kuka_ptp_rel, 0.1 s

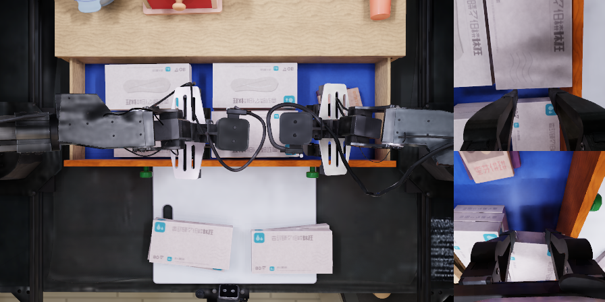R joints -7 -14 42 1 41 -7, 37 -144 101, 1 33 -94, -100 -1 -1, 34. L joints 4 6 19 -1 45 5, 29 44 107, 1 -35 -94, -100 1 -1, 34. Camera 1 -3 755, -1 1 -100, 0 -100 -1

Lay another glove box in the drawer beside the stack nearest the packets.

R: PTP_REL {A1 -0.11, A2 0.75, A3 0.61, A4 0.06, A5 -1.38, A6 -0.18}
R: GRIP(34.2)
L: PTP_REL {A1 0.06, A2 0.52, A3 0.53, A4 -0.07, A5 -1.04, A6 0.14}
L: GRIP(34.0)
